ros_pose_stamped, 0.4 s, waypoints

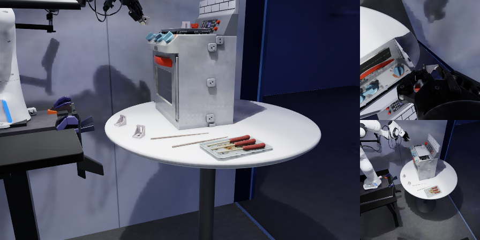R 599 311 427, 62 20 -76, 39 76 52, 41. Camera 134 -1094 367, 41 86 -29, 90 -43 0
pose: {position: {x: 0.5988, y: 0.3106, z: 0.4271}, orientation: {x: 0.279, y: 0.895, z: 0.200, w: 0.285}}
gripper: {position: 0.0413}

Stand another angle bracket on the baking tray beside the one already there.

pose: {position: {x: 0.6479, y: 0.1735, z: 0.4657}, orientation: {x: 0.135, y: 0.920, z: 0.048, w: 0.365}}
gripper: {position: 0.0317}
